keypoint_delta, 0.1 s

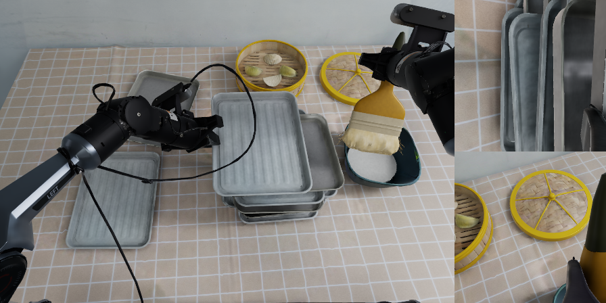R 316 417 430, 24 64 73, 95 1 -32, 31. L -30 546 345, 57 77 29, 80 -60 3, 6. Camera 727, 0 86 50, 100 0 0

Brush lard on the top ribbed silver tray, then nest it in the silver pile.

R542534520529501491470500511 L425506486497504496506497496
